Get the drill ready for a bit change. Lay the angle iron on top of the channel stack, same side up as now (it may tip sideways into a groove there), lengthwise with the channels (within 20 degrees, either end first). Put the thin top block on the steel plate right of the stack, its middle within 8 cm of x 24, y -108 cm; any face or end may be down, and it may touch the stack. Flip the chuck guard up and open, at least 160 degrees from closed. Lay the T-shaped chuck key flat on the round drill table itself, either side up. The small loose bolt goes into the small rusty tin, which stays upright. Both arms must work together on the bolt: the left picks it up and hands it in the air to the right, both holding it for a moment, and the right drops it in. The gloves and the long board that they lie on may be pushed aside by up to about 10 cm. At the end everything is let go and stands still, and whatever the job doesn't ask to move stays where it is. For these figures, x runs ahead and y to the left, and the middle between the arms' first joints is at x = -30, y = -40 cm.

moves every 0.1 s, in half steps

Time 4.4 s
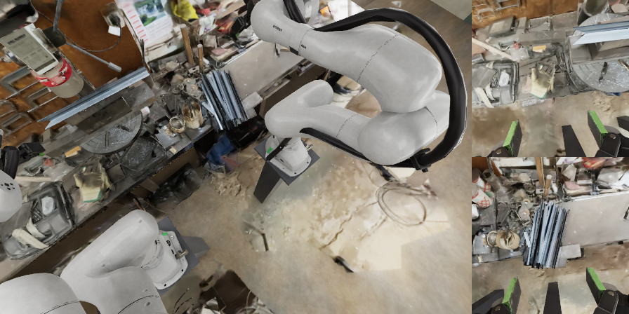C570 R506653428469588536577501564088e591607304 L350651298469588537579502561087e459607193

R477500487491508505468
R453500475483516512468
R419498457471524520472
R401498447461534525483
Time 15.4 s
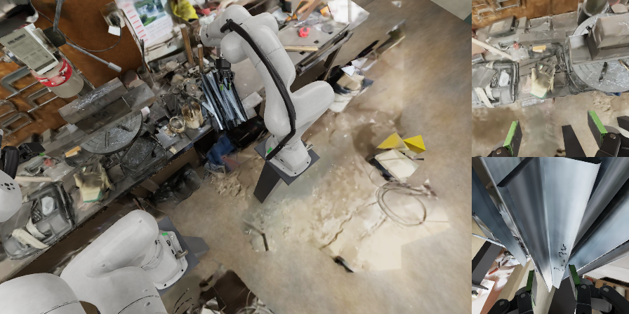C570 R483780457501568427579544543047e511655421 L350651298469588537579502561087e459607193

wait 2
R500482518
R499466536
R494432542504496508533
R489414535506492515533
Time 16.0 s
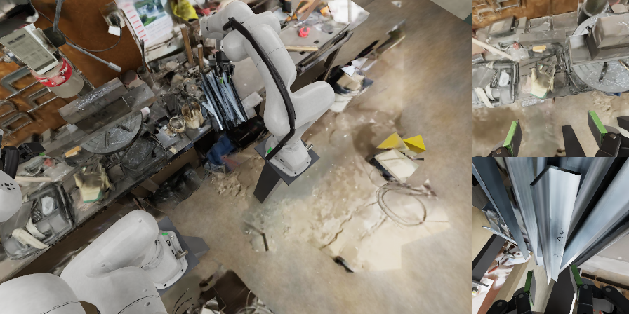C570 R482770464500570429576546546056e513651420 L350651298469588537579502561087e459607193

R477388494510486532529
R469378459514480545519
R469378433518480551510
R468380432519478552500
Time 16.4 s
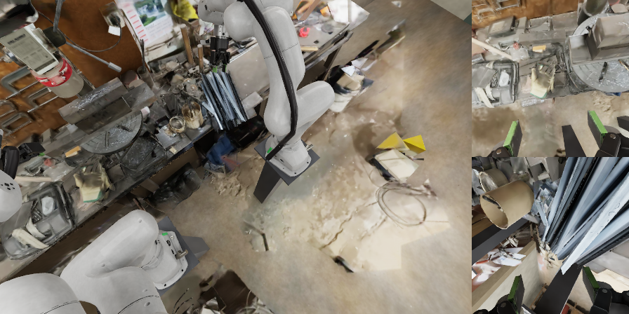C570 R475744458487575435549562562080e518621411 L350651298469588537579502561087e459607193

R467382437518478554500
R468382438518480554500
R467380437517480552500
R464382434518480551500
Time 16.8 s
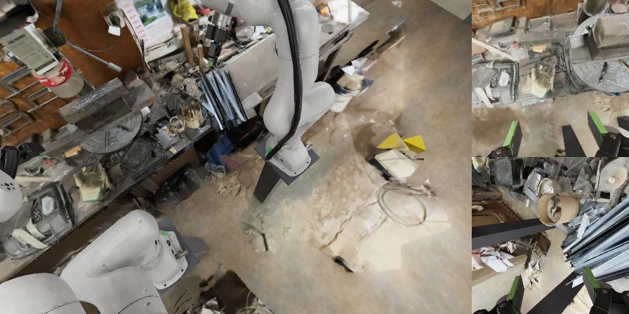C570 R468720447470575441516565574080e527600397 L350651298469588537579502561087e459607193

R452388432518480551500
R448390431518480554500
R437398428517478552500
R433402427516480550500
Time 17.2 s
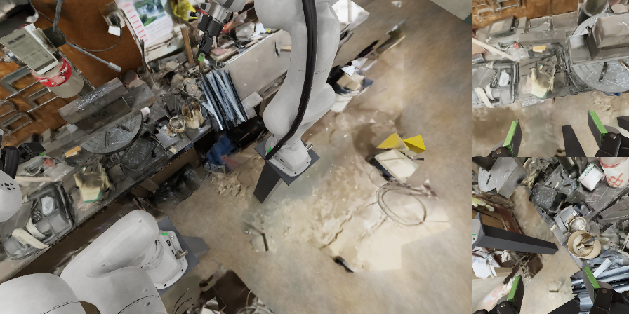C570 R454693431450565444474551582080e537587379 L350651298469588537579502561087e459607193

R422412425516480547500
R416420423514482545500
R405432420513482544500
R400440423514484543500
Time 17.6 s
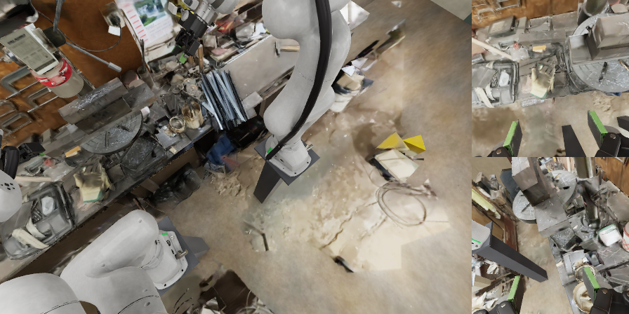C570 R435676414438552441448528580080e539584369 L350651298469588537579502561087e459607193

R399446425514486540500
R397448424514486537500
R399460425510488532500
R399468425508490528500
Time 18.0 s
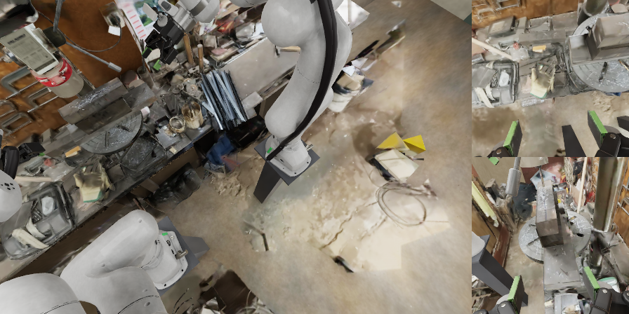C570 R413665397433541438434506575080e536584365 L350651298469588537579502561087e459607193

R405490427506494518500
R411506429502498510500
R433512446
R452512461
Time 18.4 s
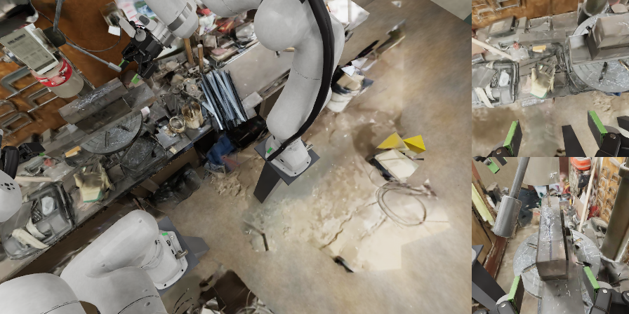C570 R398666384432538437432500574080e530585366 L350651298469588537579502561087e459607193

R480504486
R493502496
R502500504
hold
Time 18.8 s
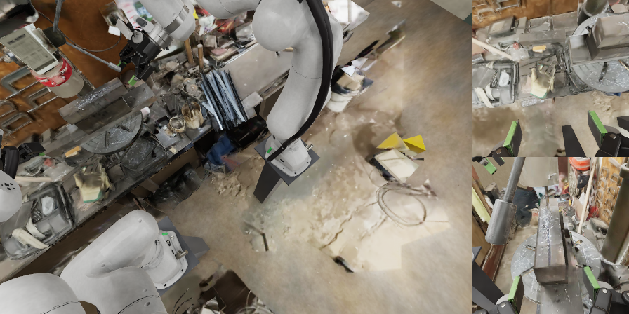C570 R395666383431538438433500574080e529585366 L350651298469588537579502561087e459607193

hold
hold
R490508487500508500500
R481516476500514500500
R471522466501510498500
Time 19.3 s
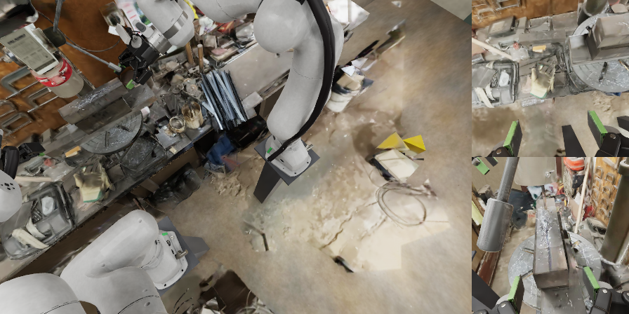C570 R393668380428537441436500577080e529585365 L350651298469588537579502561087e459607193

R466518469
R464516481
R467518481
R480510486502500501460
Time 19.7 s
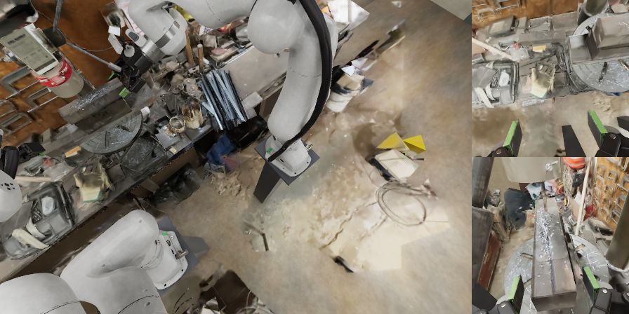C570 R386672374428538442437500578079e525587366 L350651298469588537579502561087e459607193

R491502495502500501460
R497500503500502500460
R499500502500500500460
R500500500500500500460
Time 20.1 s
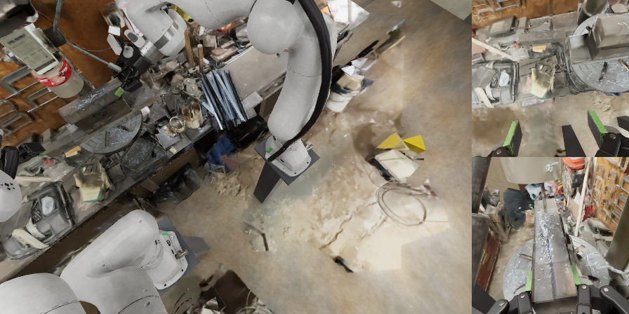C570 R386672374428538442437500578048e524587366 L350651298469588537579502561087e459607193

R500500500500500500460
R500500500500500500460
R500500500500500500460
R512496510
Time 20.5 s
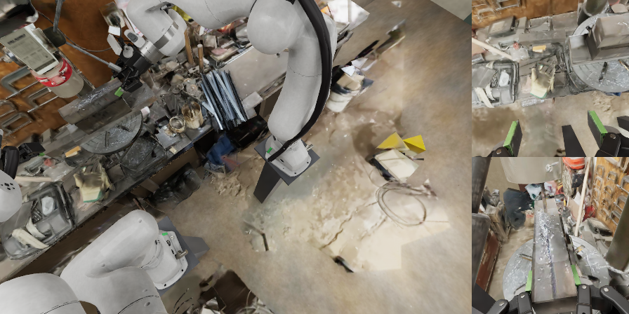C570 R386672374428538442437500578048e524587366 L350651298469588537579502561087e459607193

R523490519
R551490539
R566492549
R578494556499500502490
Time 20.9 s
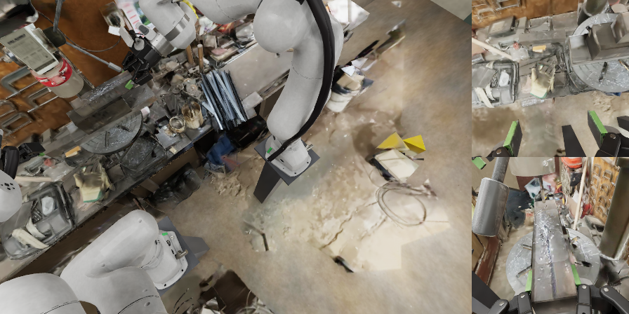C570 R396671383427538442438500578048e530585365 L350651298469588537579502561087e459607193

R578494556
R591494559499502502490
R602492565499506502490
R615494568499508502490
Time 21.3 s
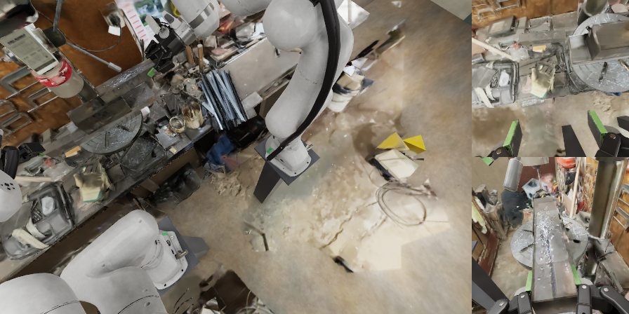C570 R416670397425537445441500580048e538583363 L350651298469588537579502561087e459607193

R618494568499508502490
R614506570500512500490
R609518572500514500490
R605532571500514500490
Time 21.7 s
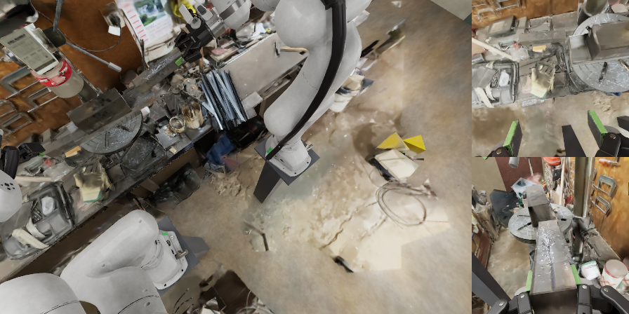C570 R440673413420537452449500586048e545581361 L350651298469588537579502561087e459607193

R601540572499516502490
R597550577500518500490
R594554574500516500490
R590556576500516500490
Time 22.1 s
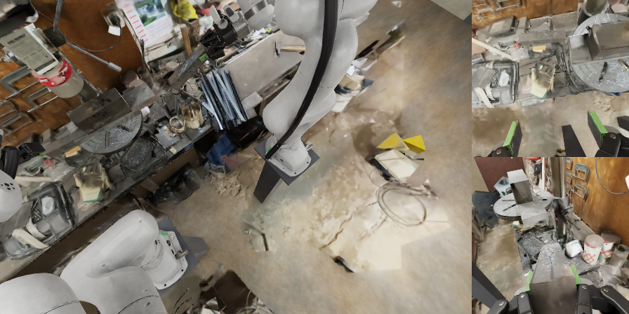C570 R461685430415537464461500592048e547582367 L350651298469588537579502561087e459607193

R589558578499518502490
R587560577500520503490
R587560577502518501490
R586560578499518502490
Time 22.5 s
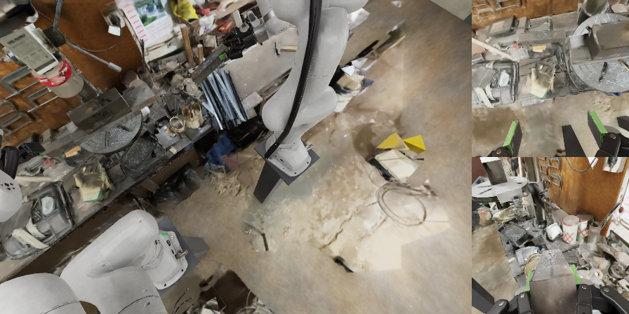C570 R480699446410538477475500597048e547586380 L350651298469588537579502561087e459607193

R586560578499518502490
R587562579500520503490
R585558580502520501490
R583560578502518501490
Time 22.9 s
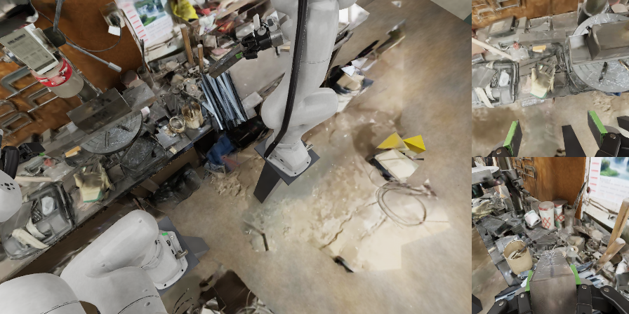C570 R500713463408538491490500600048e548594395 L350651298469588537579502561087e459607193

R583564578500518500490
R582572577500518503490
R580574576500518503490
R575580572500518503490
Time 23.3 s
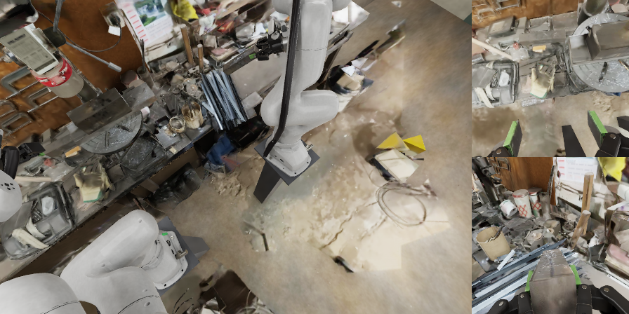C570 R516728477408538502503500600048e552605409 L350651298469588537579502561087e459607193

R575584569502516501490
R569590564500516503490
R565596563500516503490
R558602558502514501490
